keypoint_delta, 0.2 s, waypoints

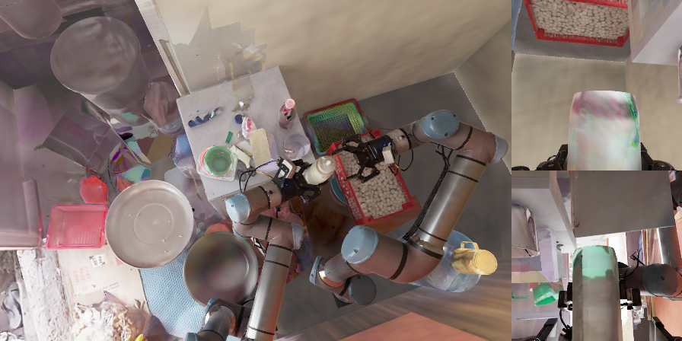R 261 921 264, -92 15 -36, 36 -4 -93, 87. L 208 952 251, 86 29 43, -45 0 89, 64. Camera 1705, 0 96 26, 100 0 0

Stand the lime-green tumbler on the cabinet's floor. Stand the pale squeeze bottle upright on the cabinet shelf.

R497480510498493498506500491 L500500500518500464482500536
